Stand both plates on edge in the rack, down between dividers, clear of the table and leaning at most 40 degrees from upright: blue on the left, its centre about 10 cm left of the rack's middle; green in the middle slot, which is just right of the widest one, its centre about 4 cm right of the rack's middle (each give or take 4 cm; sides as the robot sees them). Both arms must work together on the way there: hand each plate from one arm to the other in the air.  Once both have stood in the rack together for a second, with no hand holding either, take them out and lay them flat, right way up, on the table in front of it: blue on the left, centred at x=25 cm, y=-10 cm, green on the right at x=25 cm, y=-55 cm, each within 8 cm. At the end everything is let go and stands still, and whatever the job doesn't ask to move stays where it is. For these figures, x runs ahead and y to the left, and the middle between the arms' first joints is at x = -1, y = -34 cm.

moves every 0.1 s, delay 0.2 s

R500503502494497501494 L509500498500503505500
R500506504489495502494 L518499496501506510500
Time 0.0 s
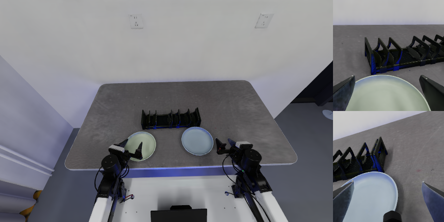C550 R574670342473526593592536516083 L451664336531519593595488471083

R499508509480489504485 L533497492503512520487
R497510512473485505488 L543493490505515527487
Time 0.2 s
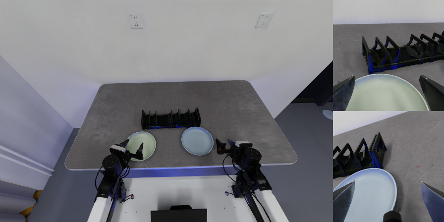C550 R574673342470538587591540514075 L457665335537523590593495463080

R497512513470482506482 L549490489507517531484
R496514512468481506487 L550489490508517532490
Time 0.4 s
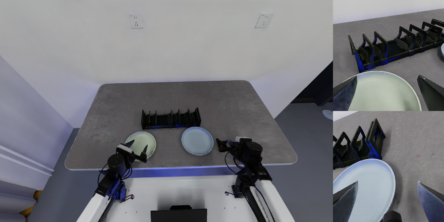C550 R574675345461554575588545513064 L467665332544531584586513451069

R497517509467482507481 L552489490508517531485
R498518508466482507487 L553490490507518530490
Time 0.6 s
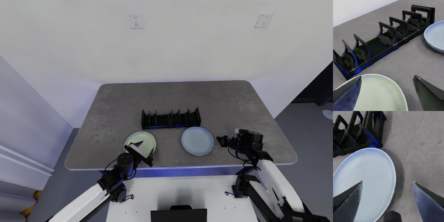C550 R574678348452567556585551511052 L478664330547538579574532441060

R498518506466482507481 L553491490507519530486
R498517504466482507487 L554493489506519531490
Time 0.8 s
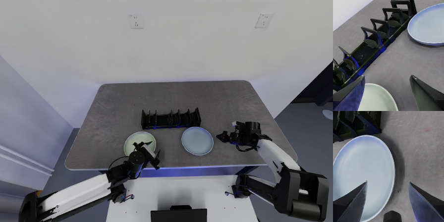C550 R574680350446574540583555509043 L486663329548544576562543435053

R497513500473487506489 L553496488505519531486
R497509496480490504495 L551497488505519531490
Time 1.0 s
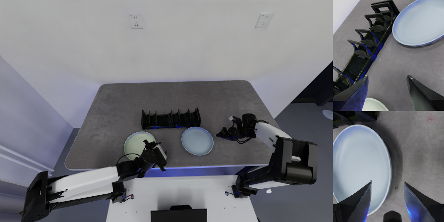C550 R575684353440579514580560504030 L500661327548554569538558428042

R498504495489495502500 L537499490503515524491
R498502495494497501500 L525499494502511517500
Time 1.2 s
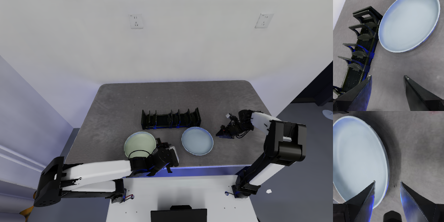C550 R575685353439579504579561502027 L508661325546560566522564426036

R498500495497499501500 L511500497501505510500
R499500497 L505500499501502504500
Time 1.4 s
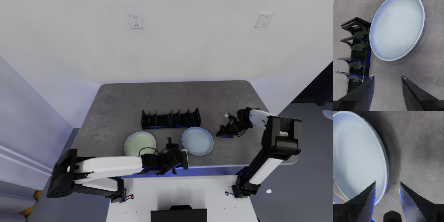C550 R575685353438579501579562502027 L513660324543565563509566426032

R499501497
R499501497 L502499501
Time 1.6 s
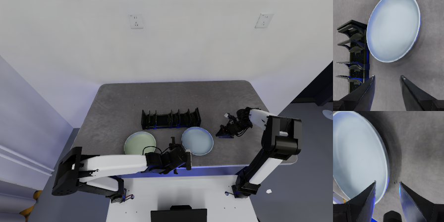C550 R575685352438579500579562502027 L514661324542566562506567426032

R499501498 L502499500
L502499500
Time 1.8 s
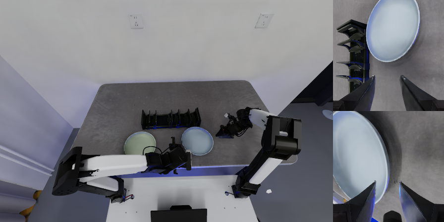C550 R575685352438579500579562501027 L514661324542566562506567426032

L502499501
L502499501
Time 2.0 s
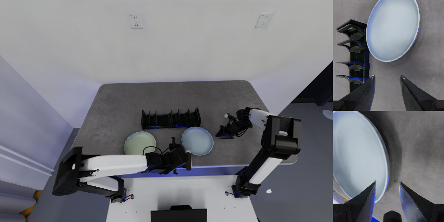C550 R574686352438578499578562501027 L514661324542566562505567426032

L501498500
hold
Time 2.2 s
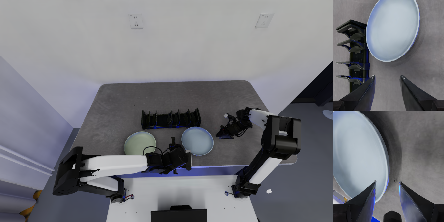C550 R574686352438578499578562501027 L514661324542566563505567426032

hold
hold
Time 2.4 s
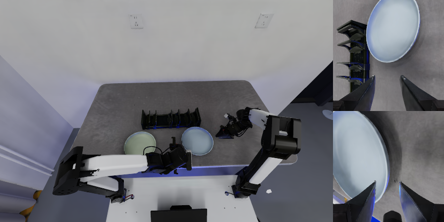C550 R574686352438578499578562501027 L514660324542566563506567426032

hold
R496504499
R493509498
R487517497500500500494
R484523498500501500494
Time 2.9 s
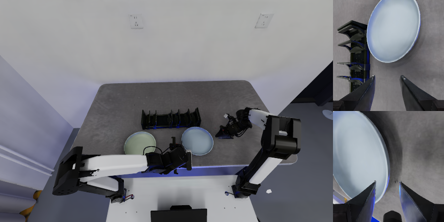C550 R573688351438578498578562502026 L514660324542566563506567426032

R484522500500501500492
R487519502500501500494
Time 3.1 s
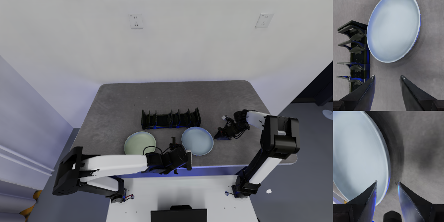C550 R570691350438578498578562502022 L514660324542566563506567426032

R491512503501501500495
R495507502
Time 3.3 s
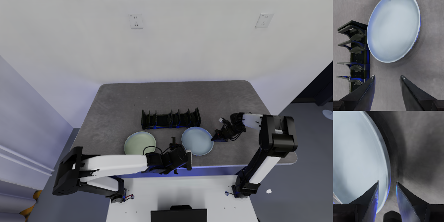C550 R567695350438578498578562502017 L514660324542566563506567426032

R498503501500501500484
R499502500500501500484
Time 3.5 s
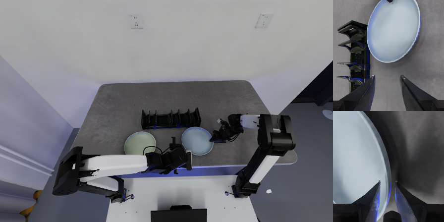C550 R566696350438578498578562502015 L514660324542566563506567426032

R499501500500501500495
R500501500500501500495
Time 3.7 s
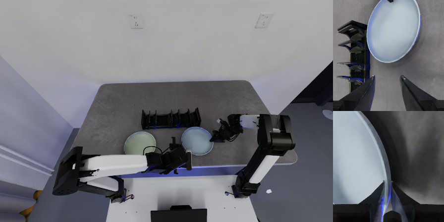C550 R566696350438578498578562501005 L514660324542566563506567426032

R500501500500500500495
R499494498
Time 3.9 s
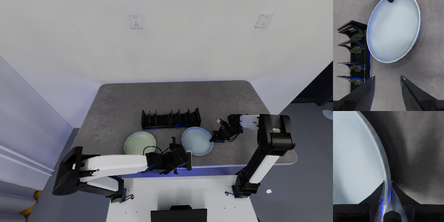C550 R566696350437578499578563501005 L514660324542566563506567426032

R499486496
R493470494500501499495
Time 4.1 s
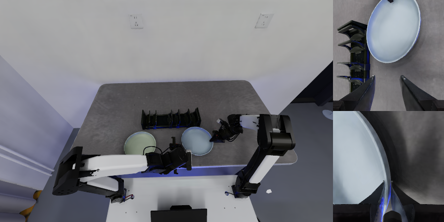C550 R566696350438578499578562501005 L514660324542566563506567426032

R488458494500501497495
R476449497501503491495
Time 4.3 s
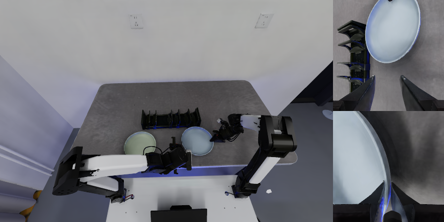C550 R565689349439579499579561502005 L514660324542566563506567426032

R469447498502506484495
R464446500503508480495
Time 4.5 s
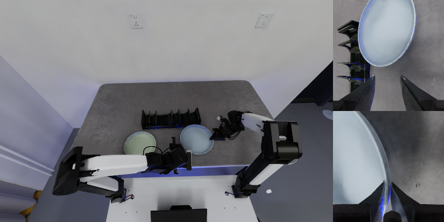C550 R559679348444583501583556504005 L514660324542566563506567426032

R465448502503510478495
R475461502502510482496
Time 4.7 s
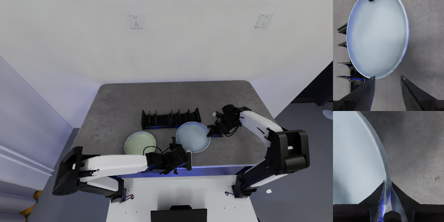C550 R551669348456589506590544504005 L514660324542566563506567426032

R485473502501509487496
R497489501500507492496
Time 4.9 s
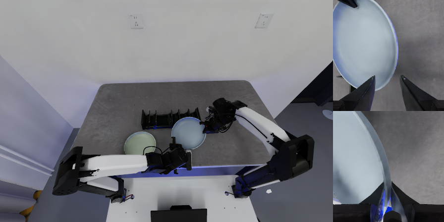C550 R546662348463592509593537502005 L514660324542566563506567426032

R500496502500504496496
R502499503
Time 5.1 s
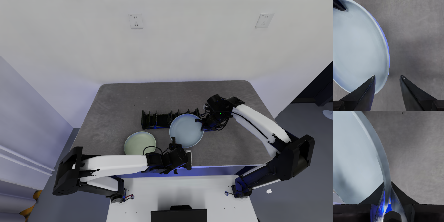C550 R545660348469595510595531498005 L514660324542566563506567426032

R501498504
R501498503
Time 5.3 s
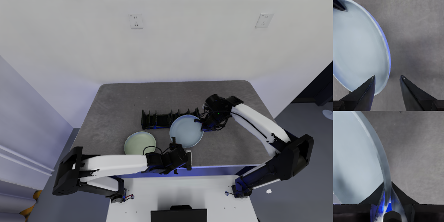C550 R545660348470595509595530497005 L514660324542566563506567426032

R501498503
R500498503
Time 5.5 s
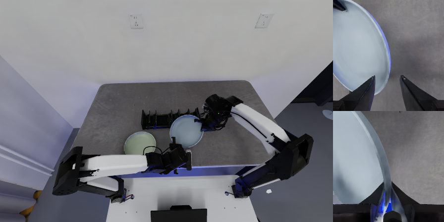C550 R545660348470595509595530496005 L514660324542566563506567426032

R500498502
R500499502
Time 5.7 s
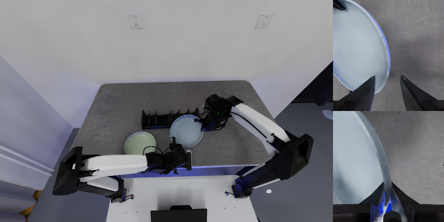C550 R545660348471595510595530496005 L514660324542566563506567426032

hold
hold
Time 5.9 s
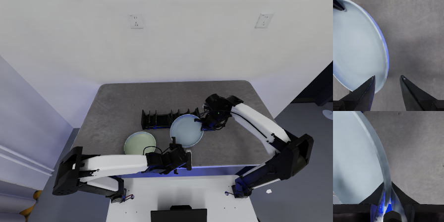C550 R545660348471595510595530496005 L514660324542566563506567426032

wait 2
L503504504502500499500
L506508508503499498500
L511515514506498496489
L514518520508497495489
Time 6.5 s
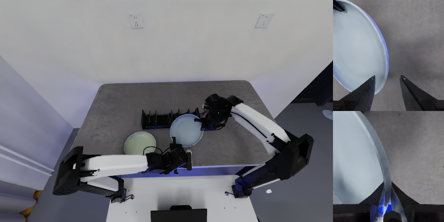C550 R545660349471595511595530496005 L515662325543564564506568427032

L514515520506498495489
L513511517504499496494
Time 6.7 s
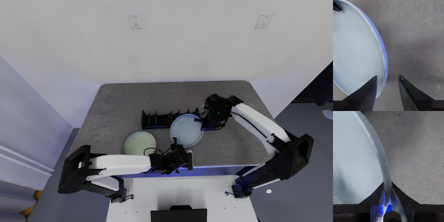C550 R545660349471595511595530496005 L518667329543560568509572431021

L509506511502500497495
L506505506
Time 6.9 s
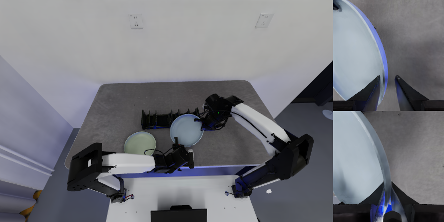C550 R545660349471595511595530496005 L519668331543557570511573433017

L503503502500500499483
L501503500499500500484
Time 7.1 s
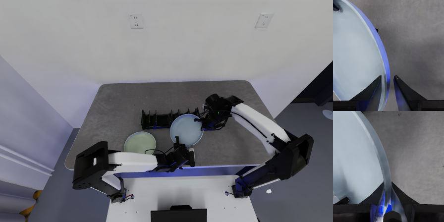C550 R545660349471595511595530496005 L520669333544556570512574433015

hold
hold
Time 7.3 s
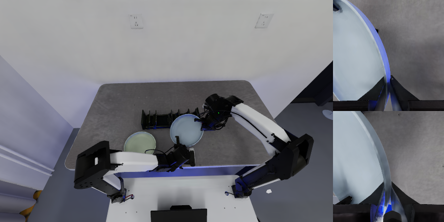C550 R545660349471595511595530496005 L520669333543557570512574433004

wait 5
R500499499500500500522
R500500500500500500522
R500500499500500500516
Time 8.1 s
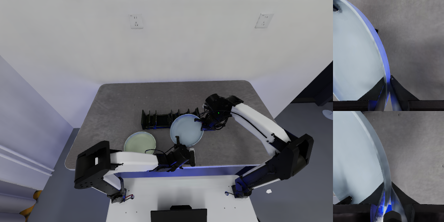C550 R545659349471595511595530496017 L521670333544558569512573432004

L500498502
L500498502
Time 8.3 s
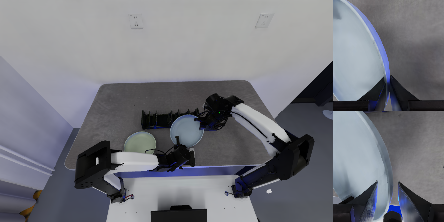C550 R545659349470595511595530496025 L521670332544558569511572432004

L500498502
L500498501
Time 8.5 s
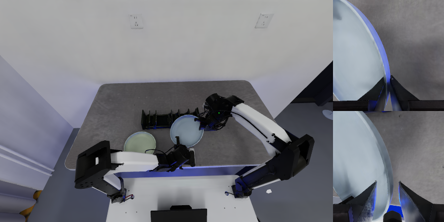C550 R545659349470595511595530496025 L521670333544558569512572432004

R504491497 L500498501
R507482496
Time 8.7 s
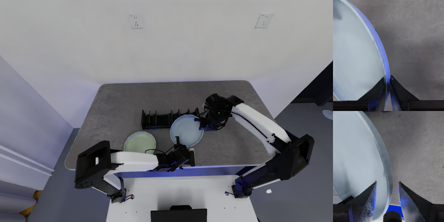C550 R546659348471595511595530496025 L521670333544557569512573432004

R523473485500500500505 L494492506497499494496
R537471474500499500505 L487484513494498489496
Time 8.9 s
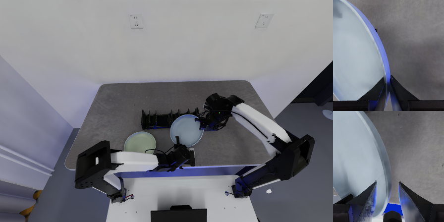C550 R547655348470595511595530496026 L520669333544557569513572432004

R537479472 L475471524488495478496
R528488477 L467463530483494470496
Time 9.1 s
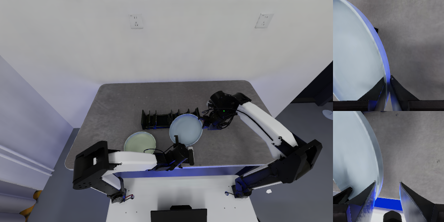C550 R553650344470595512595531495029 L517667336545556569518570431004

R514497487 L461460533480493466496
R505500494 L462463531478495466496
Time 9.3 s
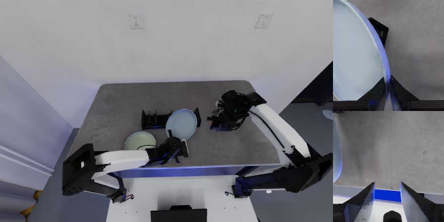C550 R560647340470595512595530495030 L507657345553551567539556427004

L461471531477496466496
L460475533478496465496
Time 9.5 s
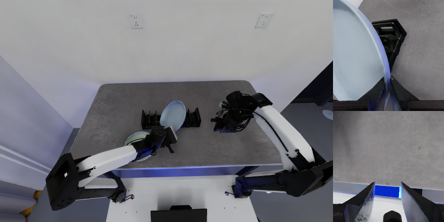C550 R560647339470595511595530496030 L500652351558547566551541425004

L458476535479495464496
L459474536481496464496
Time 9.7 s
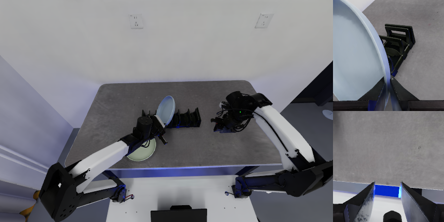C550 R560647339470595511595530496030 L488648360566541564565512425004

L472478526486498472496
L483483515490500479496
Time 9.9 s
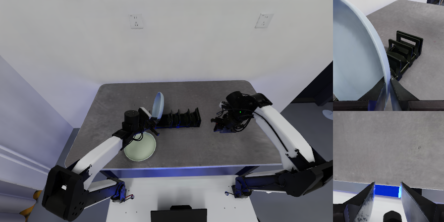C550 R560647339470595511595530496030 L480645366569534564569494428004

L495489504495502488496
L500493500498503495496
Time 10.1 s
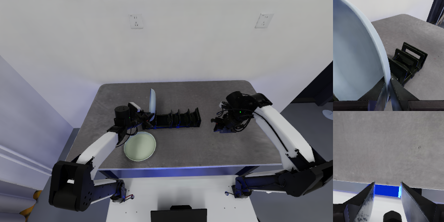C550 R560647339470595511595530496030 L475643370572529563569480431004

L504496498500503498496
L503498498
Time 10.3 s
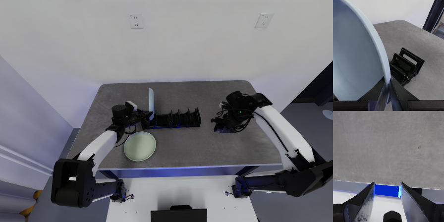C550 R560647339470595511595530496030 L475642370573527563568476431004

L503498498
L503499497
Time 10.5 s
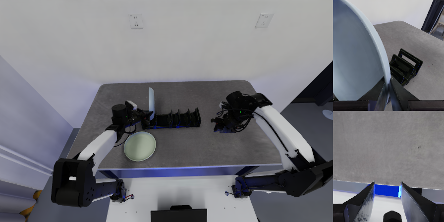C550 R560647339470595511595530496030 L475641371573527563568476431004

L502499498
L501499498
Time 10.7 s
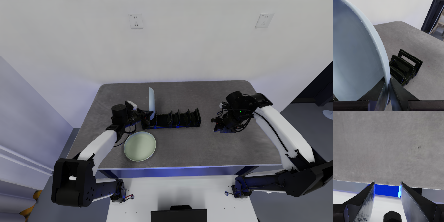C550 R560647339470595511595530496030 L475641370574526562568476430004

hold
hold
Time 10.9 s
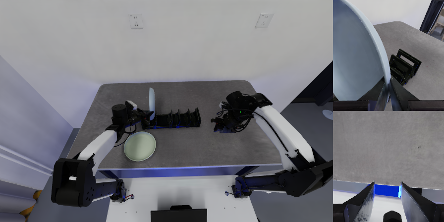C550 R560647339470595511595530496030 L475641370574526562567476430004

hold
hold
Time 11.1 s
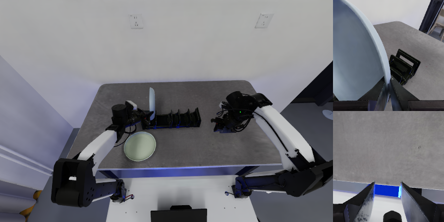C550 R560647339470595511595530496030 L475641370574526562567476430004

L500503500
L500507500502500500496
L500514499504500500496
L499518500505501500496
L498519501505501501496
